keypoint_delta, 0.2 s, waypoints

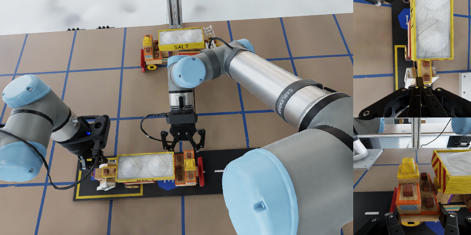R -17 728 166, 2 52 -85, -100 -1 -3, 65. L -259 663 151, 18 96 -22, 2 -23 -97, 0. Camera 807, -5 92 40, 100 6 0

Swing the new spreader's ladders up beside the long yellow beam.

R526500502460499498541501500 L523502518497494481498499489
